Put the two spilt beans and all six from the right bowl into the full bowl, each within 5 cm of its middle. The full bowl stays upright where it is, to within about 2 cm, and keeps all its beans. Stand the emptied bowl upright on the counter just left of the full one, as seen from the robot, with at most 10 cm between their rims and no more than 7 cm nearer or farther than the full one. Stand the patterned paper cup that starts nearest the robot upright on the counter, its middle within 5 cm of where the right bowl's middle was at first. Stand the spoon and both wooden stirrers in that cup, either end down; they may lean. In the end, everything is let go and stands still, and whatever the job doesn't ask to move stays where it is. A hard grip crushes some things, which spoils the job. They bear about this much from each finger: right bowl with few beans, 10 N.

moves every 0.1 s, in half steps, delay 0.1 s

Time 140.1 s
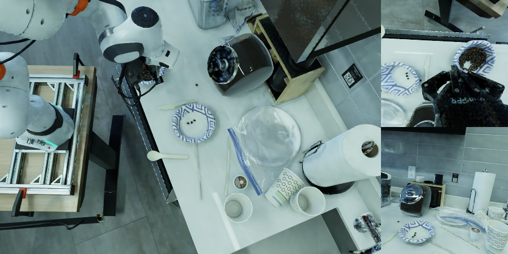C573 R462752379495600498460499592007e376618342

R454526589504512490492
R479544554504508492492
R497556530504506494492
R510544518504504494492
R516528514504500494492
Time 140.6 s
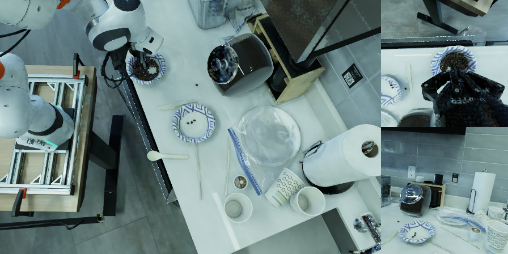C573 R452757391497600499467500594007e374618345

R520512512502498494492
R520502510502498492492
R522496511502498492492
R522496511502498492492
R516498508
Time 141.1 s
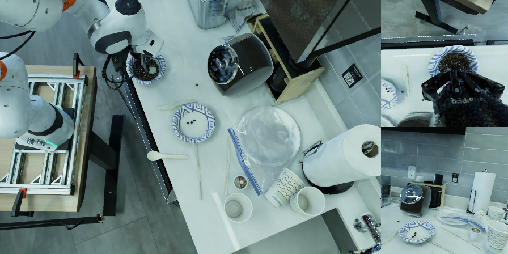C573 R452760392497600500467499594007e378618346

R512500506
R506500504
R504500502
hold
hold
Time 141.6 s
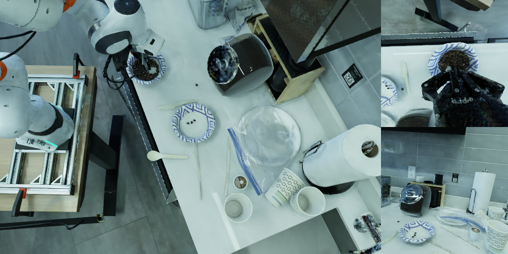C573 R453760393499600500467500594007e378618346

R502500502500500500518
R502500500500500500518
R506470492500500500518
R510440484500500500515
R539434441500506502507
